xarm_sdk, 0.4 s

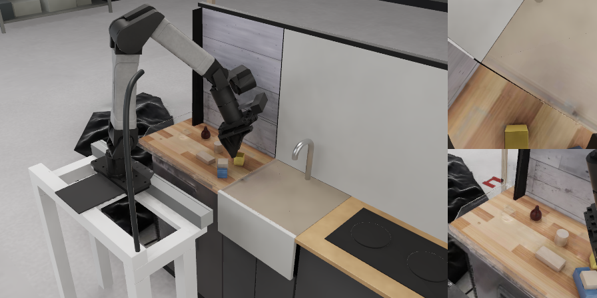R 299 -139 45, 21 -40 -89, -85 -53 3, 45. Camera -515 -940 714, 60 62 -50, 72 -69 0
arm.set_servo_cartesian([299.1, -138.6, 44.8, 177.8, -26.5, -57.0])
arm.set_gripper_position(521)

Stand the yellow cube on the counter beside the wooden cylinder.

arm.set_servo_cartesian([310.8, -142.1, 32.4, 179.7, -27.5, -56.1])
